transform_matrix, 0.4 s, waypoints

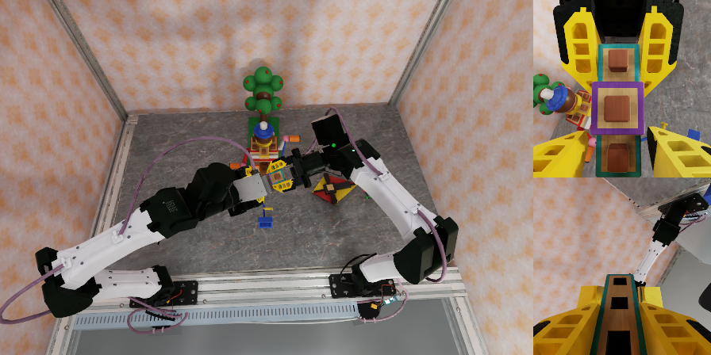R 212 -33 312, -16 93 -32, -82 -31 -49, 31. L 197 13 311, 57 -65 -51, -81 -33 -48, 46. Camera -175 4 956, 52 -3 -85, -5 -100 0
right matrix: 0.551 -0.819 -0.161 0.212 -0.182 -0.306 0.934 -0.033 -0.815 -0.485 -0.318 0.312; gripper: 0.031
left matrix: -0.139 -0.813 0.566 0.197 -0.688 -0.331 -0.645 0.013 0.712 -0.479 -0.514 0.311; gripper: 0.046

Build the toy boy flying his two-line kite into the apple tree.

right matrix: 0.551 -0.819 -0.163 0.212 -0.180 -0.307 0.935 -0.033 -0.815 -0.485 -0.316 0.312; gripper: 0.000
left matrix: -0.135 -0.811 0.570 0.168 -0.697 -0.331 -0.636 0.047 0.704 -0.483 -0.520 0.337; gripper: 0.047
